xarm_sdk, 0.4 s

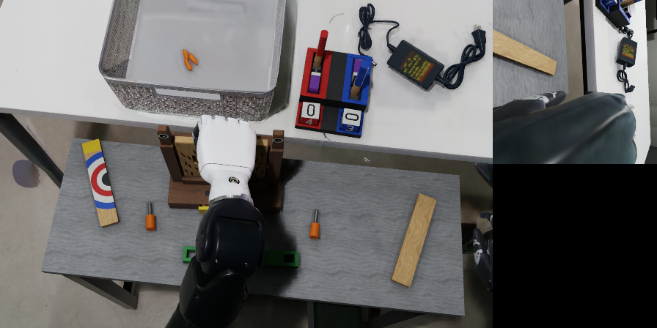R 398 -300 42, 74 38 -55, 62 -7 78, 22, tips -29 87 167, -31 134 176, -32 98 117, -51 101 113, -69 103 108. L 473 105 111, 39 25 -89, 92 -7 38, 13, tips -12 102 167, -14 137 176, 0 104 118, 20 108 119, 38 109 119. Camera 150 50 875, 36 3 -93, 8 -100 0
right.set_servo_cartesian([397.9, -299.7, 42.5, 125.1, -16.6, 105.6])
right.set_gripper_position(197)
right.move_thumb(-29.0, 87.5, 166.5)
right.move_index(-31.1, 133.9, 175.9)
right.move_middle(-32.5, 97.8, 116.8)
right.move_ring(-51.2, 100.5, 112.9)
right.move_little(-68.8, 102.9, 107.6)
left.set_servo_cartesian([472.6, 104.5, 110.7, 156.6, -14.8, 92.0])
left.set_gripper_position(117)
left.move_thumb(-12.2, 101.6, 166.9)
left.move_index(-13.9, 137.1, 176.4)
left.move_middle(0.2, 104.3, 117.6)
left.move_ring(19.8, 107.6, 119.2)
left.move_little(37.6, 109.4, 119.4)

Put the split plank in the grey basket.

right.set_servo_cartesian([398.0, -299.5, 42.4, 125.1, -16.7, 105.6])
right.set_gripper_position(254)
right.move_index(-31.1, 133.7, 175.8)
left.set_servo_cartesian([463.3, 102.9, 143.5, 156.0, -14.5, 91.9])
left.set_gripper_position(0)
